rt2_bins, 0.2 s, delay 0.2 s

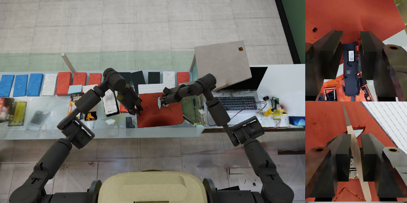R 544 -66 55, 27 37 -89, 83 -56 2, 10. L 469 70 46, -16 -32 -93, -91 43 1, 18. Camera 27 -2 1254, 38 0 -92, -1 -100 0

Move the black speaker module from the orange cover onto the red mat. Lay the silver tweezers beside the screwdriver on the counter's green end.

0 113 90 127 128 129 66 255 122 120 119 128 128 128 240
